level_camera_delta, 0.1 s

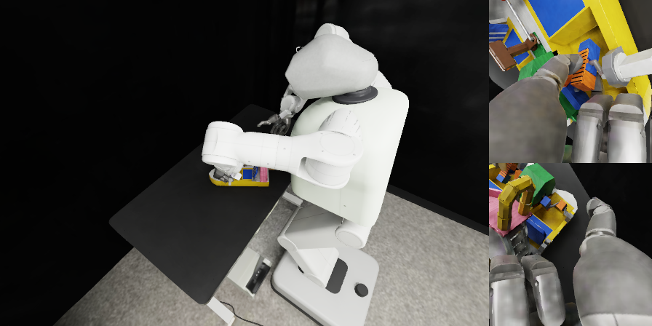R 100 770 918, -83 18 -53, -31 -93 17, 93, tips -62 -46 199, -62 -158 197, -24 -79 96, -4 -83 91, 16 -88 80. L -64 879 727, 46 85 25, -88 47 1, 18, tips -42 81 195, -42 107 195, -25 76 100, -5 79 94, 14 83 85. Camera 935, 0 74 67, 100 0 0

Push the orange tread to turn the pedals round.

R500500500500500500502t500500500i500500500r500500500l500500500 L501493500500500500482t500500500r500500500
